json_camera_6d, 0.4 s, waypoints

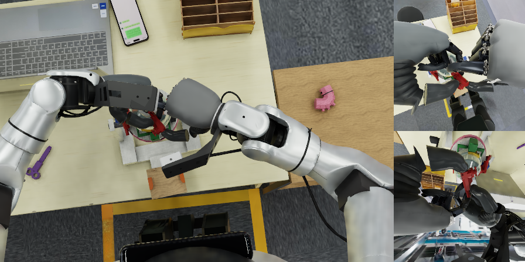R -75 -21 938, -66 10 75, -48 -82 -31, 45, tips 70 88 124, 72 137 146, 46 91 76, 21 106 83, 1 113 79. L -86 -23 930, 47 77 43, -54 64 -55, 13, tips 58 -115 88, 56 -133 123, 32 -104 59, 13 -114 66, -8 -116 61. Camera 1233, 0 -20 -98
{"right": {"position": [-0.075, -0.021, 0.938], "rotation": [-0.583, 0.564, -0.585, -0.479, -0.820, -0.313], "gripper": 0.045, "thumb": [0.070, 0.088, 0.124], "index": [0.072, 0.137, 0.146], "middle": [0.046, 0.091, 0.076], "ring": [0.021, 0.106, 0.083], "little": [0.001, 0.113, 0.079]}, "left": {"position": [-0.086, -0.023, 0.930], "rotation": [0.696, -0.032, -0.717, -0.539, 0.636, -0.552], "gripper": 0.013, "thumb": [0.058, -0.115, 0.088], "index": [0.056, -0.133, 0.123], "middle": [0.032, -0.104, 0.059], "ring": [0.013, -0.114, 0.066], "little": [-0.008, -0.116, 0.061]}}

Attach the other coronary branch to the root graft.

{"right": {"position": [-0.075, -0.022, 0.937], "rotation": [-0.584, 0.561, -0.586, -0.475, -0.822, -0.314], "gripper": 0.000, "thumb": [0.070, 0.087, 0.125], "index": [0.072, 0.137, 0.146], "middle": [0.046, 0.091, 0.076], "ring": [0.021, 0.106, 0.083], "little": [0.001, 0.113, 0.079]}, "left": {"position": [-0.086, -0.023, 0.929], "rotation": [0.695, -0.032, -0.718, -0.540, 0.636, -0.551], "gripper": 0.008, "thumb": [0.058, -0.115, 0.088], "index": [0.055, -0.130, 0.122], "middle": [0.032, -0.104, 0.059], "ring": [0.013, -0.114, 0.066], "little": [-0.008, -0.116, 0.061]}}
